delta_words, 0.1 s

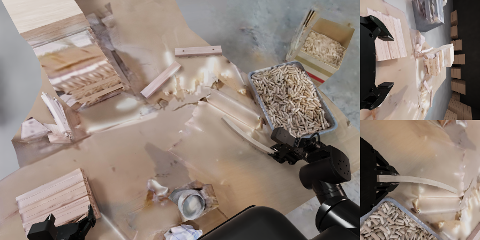R 386 954 220, -31 93 18, 48 0 88, 19. L -329 768 4, -18 59 79, 98 0 22, 107. Camera 1015, 0 93 36, 100 0 0

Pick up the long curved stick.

R left 52 away 14 tipaway 1 cw 13 tipleft 1 close 19
